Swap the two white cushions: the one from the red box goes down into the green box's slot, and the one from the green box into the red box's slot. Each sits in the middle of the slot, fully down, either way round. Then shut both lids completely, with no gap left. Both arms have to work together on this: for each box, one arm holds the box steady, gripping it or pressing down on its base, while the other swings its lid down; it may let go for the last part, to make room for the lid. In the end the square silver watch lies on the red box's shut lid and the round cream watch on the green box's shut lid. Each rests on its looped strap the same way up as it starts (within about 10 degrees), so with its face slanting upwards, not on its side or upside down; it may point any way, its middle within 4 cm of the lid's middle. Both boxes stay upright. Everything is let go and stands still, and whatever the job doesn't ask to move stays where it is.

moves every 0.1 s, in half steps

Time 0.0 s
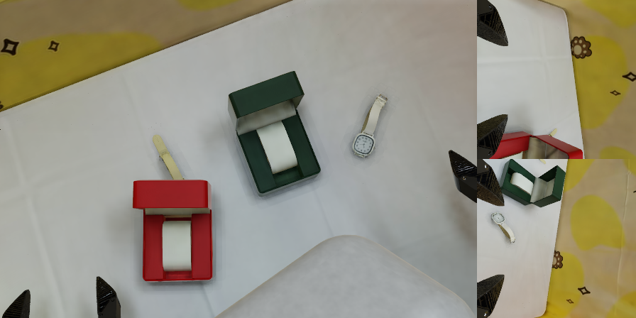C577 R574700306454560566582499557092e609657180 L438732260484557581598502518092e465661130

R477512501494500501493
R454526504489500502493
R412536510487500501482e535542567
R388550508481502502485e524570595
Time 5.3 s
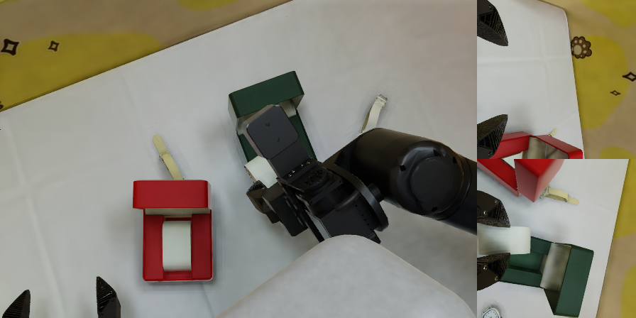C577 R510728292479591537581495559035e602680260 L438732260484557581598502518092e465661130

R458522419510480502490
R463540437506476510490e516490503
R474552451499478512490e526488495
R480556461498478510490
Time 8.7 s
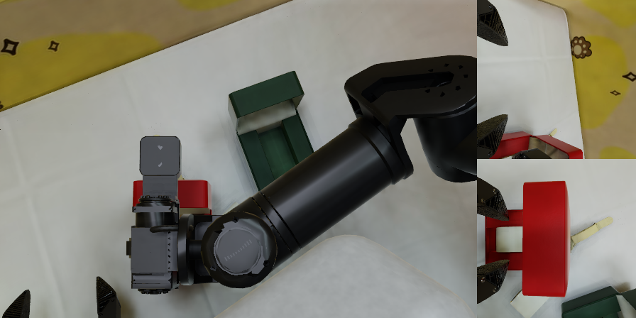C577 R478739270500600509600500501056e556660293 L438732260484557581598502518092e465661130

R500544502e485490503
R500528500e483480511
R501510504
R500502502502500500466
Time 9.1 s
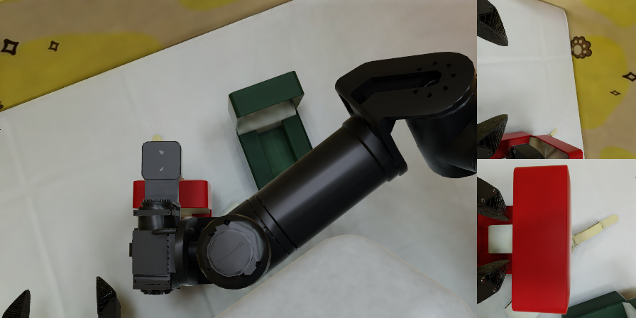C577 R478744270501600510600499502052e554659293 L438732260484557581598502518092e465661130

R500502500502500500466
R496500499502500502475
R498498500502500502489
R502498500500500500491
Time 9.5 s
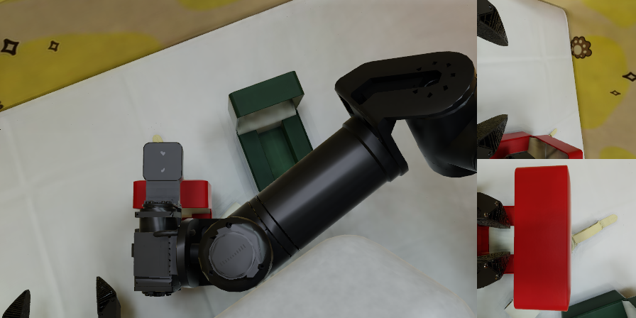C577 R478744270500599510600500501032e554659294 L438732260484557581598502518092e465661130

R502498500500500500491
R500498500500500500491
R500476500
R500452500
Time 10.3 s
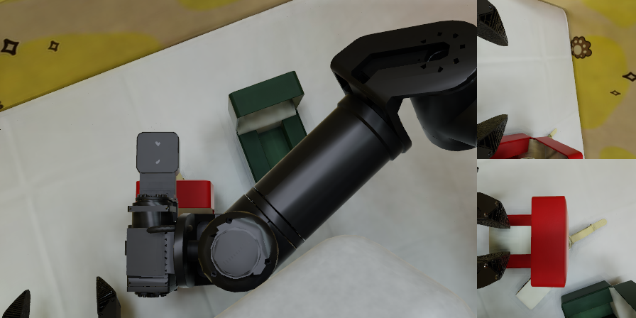C577 R478730270500599510600500501032e553650298 L438732260484557581598502518092e465661130

hold
hold
R523498497496492501490
R546498496489486502490
R578496507485480501490
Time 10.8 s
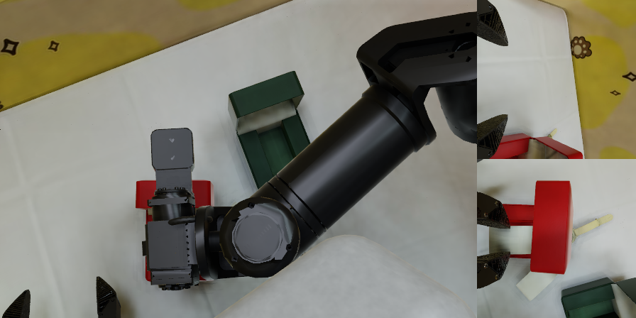C577 R485731269499600505600500510032e561648300 L438732260484557581598502518092e465661130

R596494511484474501490e610446530
R603492537494480501490e612434522
R599490560504484501490
R587496578508486500490
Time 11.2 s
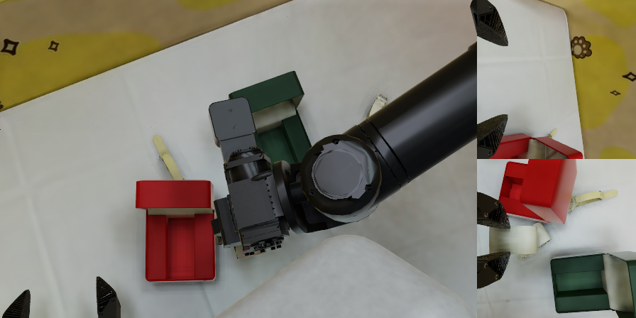C577 R505729277498600501597502525032e583637304 L438732260484557581598502518092e465661130

R576500594512488501490
R557502604512490503490
R544504608510492500490
R528502588508494500490
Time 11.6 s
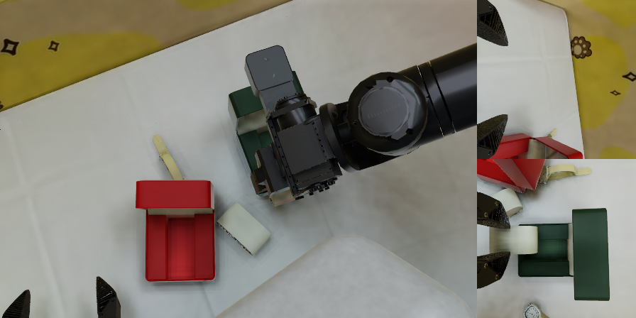C577 R516730296497600507594500534032e596630302 L438732260484557581598502518092e465661130

R519502563506496499490e522496493
R510502531e513504495
R502500511
hold
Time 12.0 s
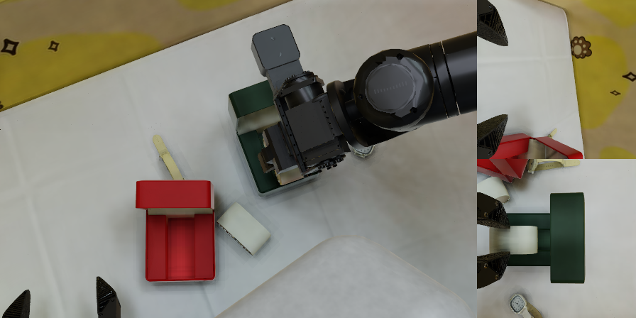C577 R518730302497600509594499535032e598629301 L438732260484557581598502518092e465661130

hold
R497514516505500503490
R495532532509498504490
R500542520
R501542504
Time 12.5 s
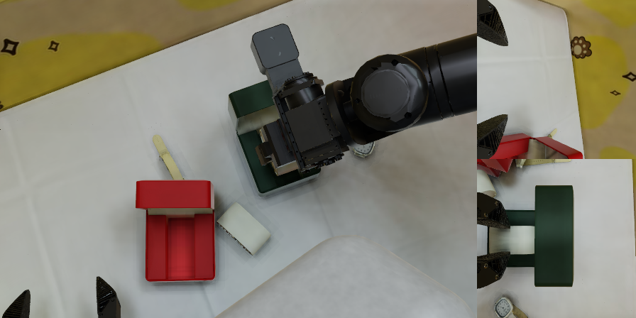C577 R517736306495599513593500536032e597632301 L438732260484557581598502518092e465661130

R502544498
R502544500
R502530498e499524496
R504516499e503518495
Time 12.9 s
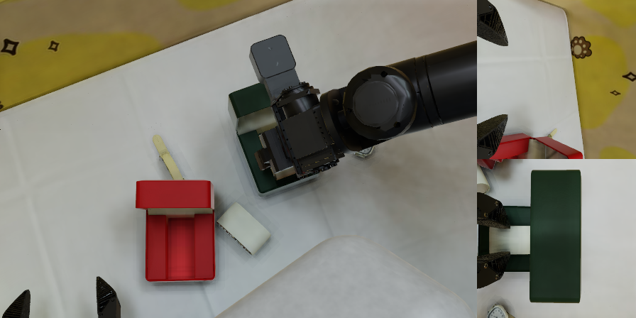C577 R517743306495599513593500536032e595635301 L438732260484557581598502518092e465661130

R502508500500502500524
R502502502500500500524
R502500502500500500518
R500500502502500500507
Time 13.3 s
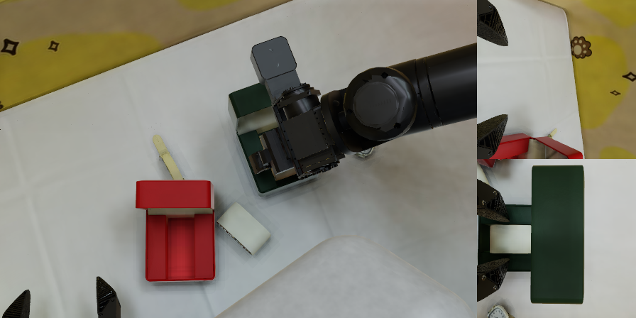C577 R517744306495599513593500536053e596636301 L438732260484557581598502518092e465661130

R500480502
R500462500
R495452503
R495452503
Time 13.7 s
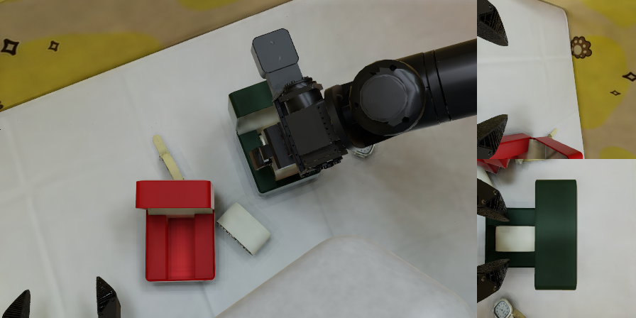C577 R517737306496599513593499536054e597634301 L438732260484557581598502518092e465661130

R498472502
R498490502
hold
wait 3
R487500473502484500505
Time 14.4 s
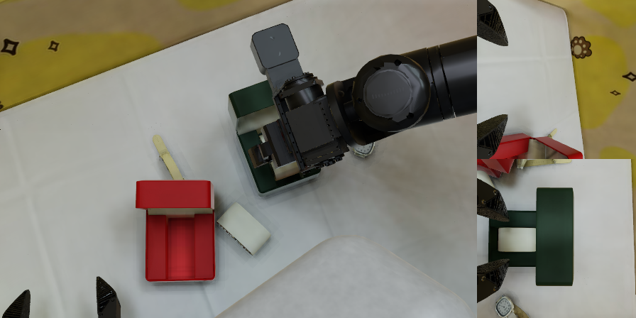C577 R517734305495599514593499538055e597633301 L438732260484557581598502518092e465661130

R473502443505468503505
R455504404507454506509
R446506382505448505507
R455506394503454503505
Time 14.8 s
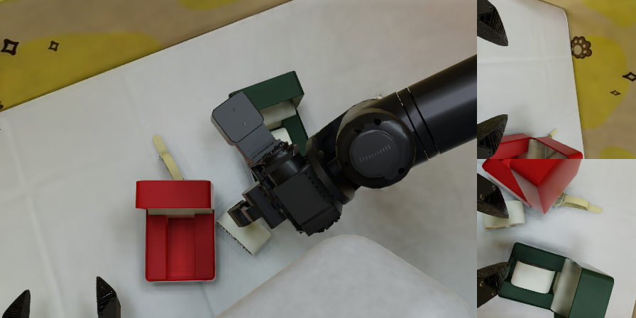C577 R507734287487598516576500565063e591635303 L438732260484557581598502518092e465661130

R468506423503464503500e465532501
R484504462502482502500e486524497
R491502484
hold
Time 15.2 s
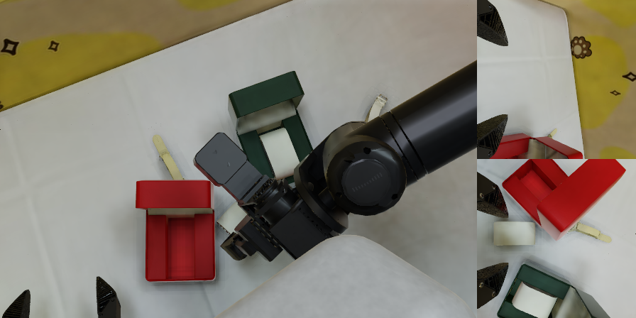C577 R505735280484597516568500573064e587639303 L438732260484557581598502518092e465661130

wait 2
R492520490
R486542481
R494552482
R500550490
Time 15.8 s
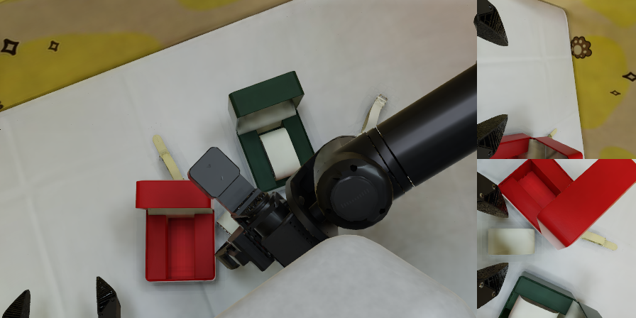C577 R502742278483597516568500573064e584643302 L438732260484557581598502518092e465661130

R502532498
R505518497
R502508500500500500460e503512495
R502504500500500500460
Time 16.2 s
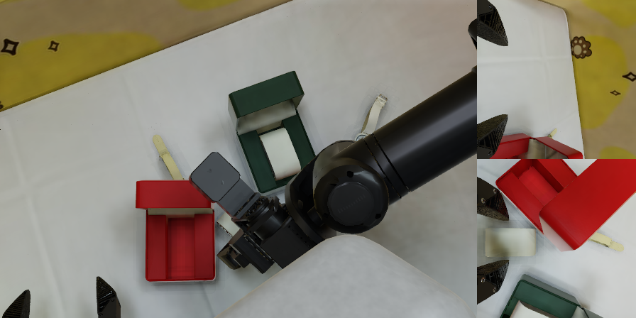C577 R502746277483597515568500573047e584646301 L438732260484557581598502518092e465661130

R502502502500502498467
R502502502500502498485
R500502500500500500488
R500500500500500500488
R502500500500500500488
R502484500
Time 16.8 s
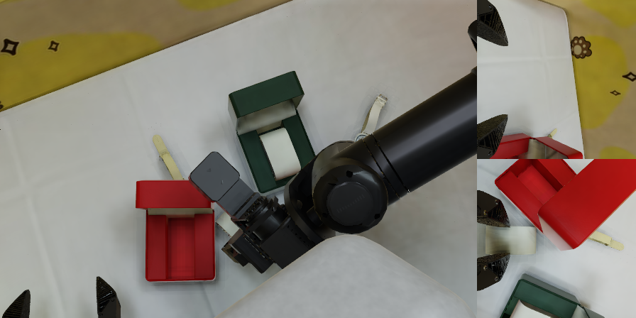C577 R503745277484597516568500573035e584646301 L438732260484557581598502518092e465661130

R502466500
R497454503
R497454503
R498472502
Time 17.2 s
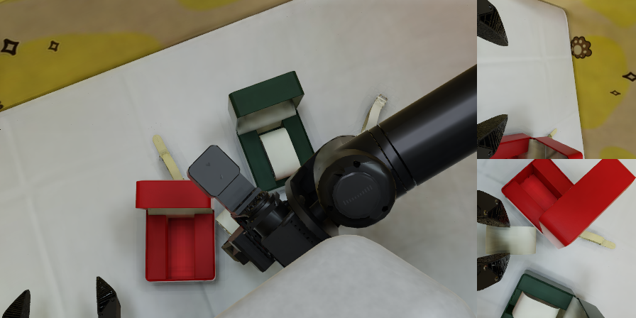C577 R502737277484597516568500573035e585642302 L438732260484557581598502518092e465661130

R500490502
hold
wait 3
R494482490494512490490
R487464483489524483490
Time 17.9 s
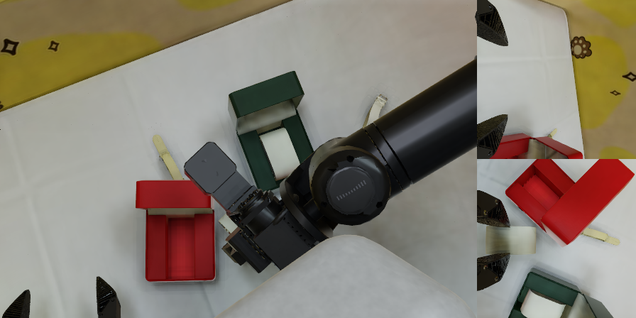C577 R503734275490599513573498568035e582642303 L438732260484557581598502518092e465661130

R463454482489532485490
R460456479487538483490
R444466474488542489490e423498504
R432476475489544496490e422498500
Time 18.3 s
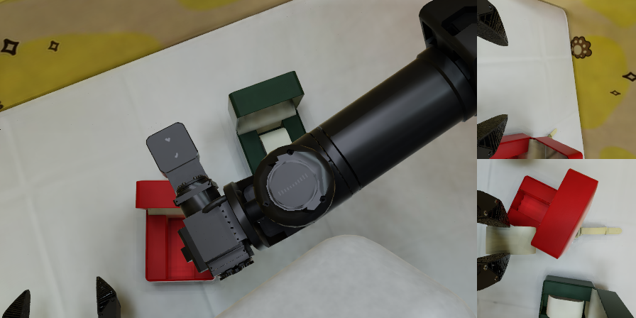C577 R494726270503600505590495544035e569643303 L438732260484557581598502518092e465661130

R433490479498542502490
R433500479505544507490
R447510472507536508490
R454512476509530508490e434502486
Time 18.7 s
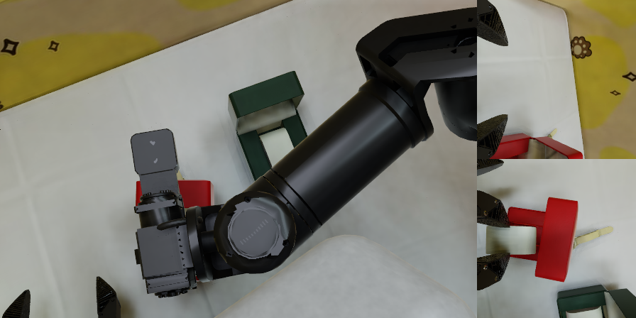C577 R481726267500600507599499515035e556648300 L438732260484557581598502518092e465661130

R477510483505516503490e456488495
R497504497
hold
hold
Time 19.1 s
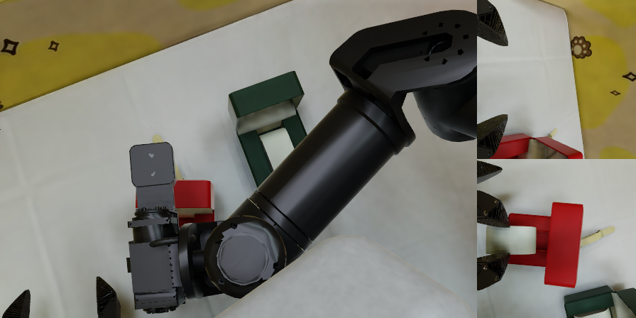C577 R479727265499600509599500511035e551647299 L438732260484557581598502518092e465661130

hold
R498524518512508501490
R495546532524516503490
R501556516516512499490
R505554503507506497490e470504487
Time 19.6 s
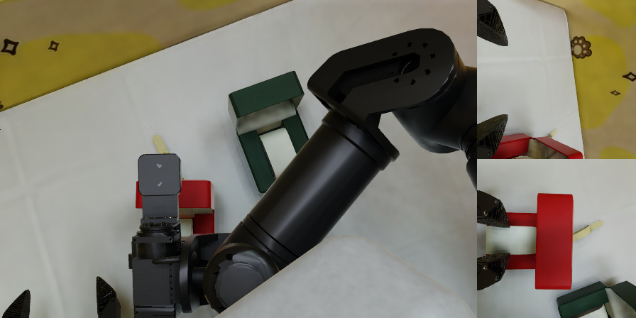C577 R478735270499598520600500502035e547649297 L438732260484557581598502518092e465661130

R502548502e479502491
R502544502
R502532500
R501518496
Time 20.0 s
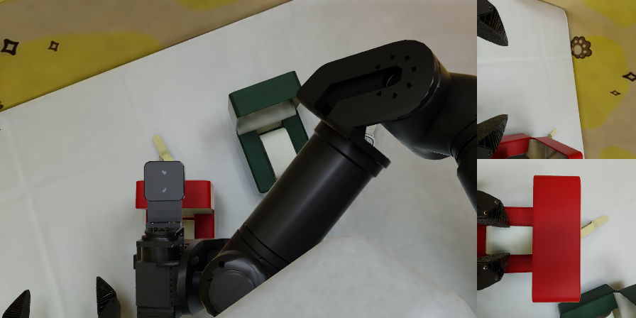C577 R479743270500598521600500502035e545651295 L438732260484557581598502518092e465661130

R498506498500498500521
R498502498500498500521
R498500500500500500516
R498500500500500500506
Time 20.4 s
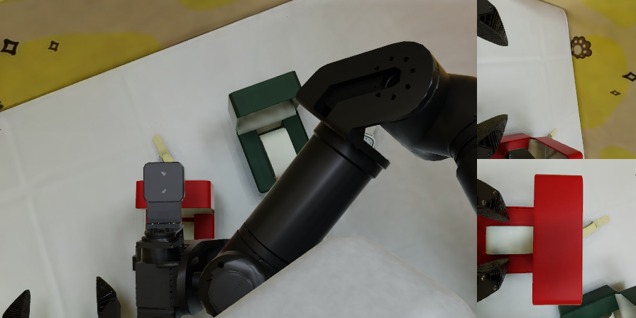C577 R479743270500598521600500502054e545651295 L438732260484557581598502518092e465661130

R498482500
R498462500
R496452499
R498454500e491462512
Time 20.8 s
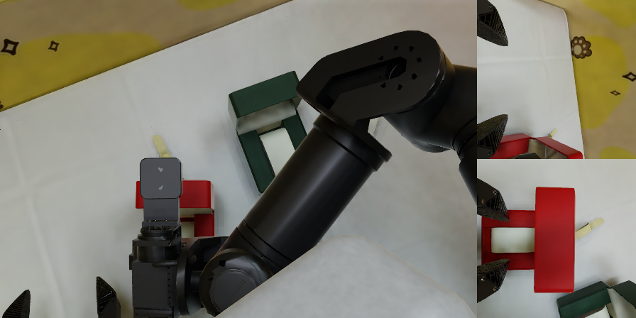C577 R479736270500598521600499502054e544648297 L438732260484557581598502518092e465661130

R498474500e490472508
R494490501
hold
hold
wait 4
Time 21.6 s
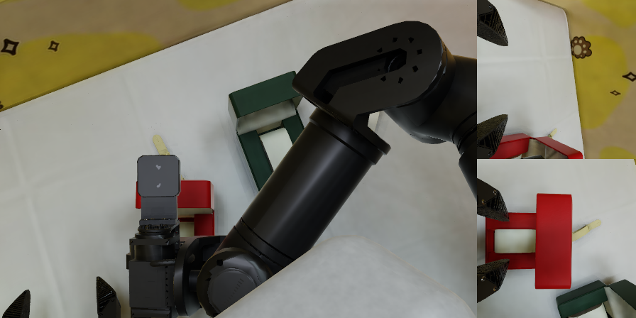C577 R478734270500598521600500502054e544644298 L438732260484557581598502518092e464661130

R502476498500490500491 L516502499500504500482
R502450498498478500491 L533504501500510502482
R501420504498466500476 L545508500500512502467e460490493
R499402512498460500481 L547508500500512500475e456492495
